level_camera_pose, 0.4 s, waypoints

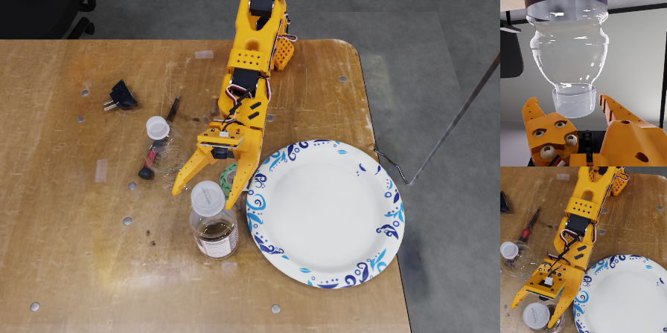R -41 417 170, -17 15 -97, 98 -6 -19, 58. Camera 601, 0 89 45, 100 0 0
R490604292483515403598494481058

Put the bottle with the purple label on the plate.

R489605290483515403598494481058
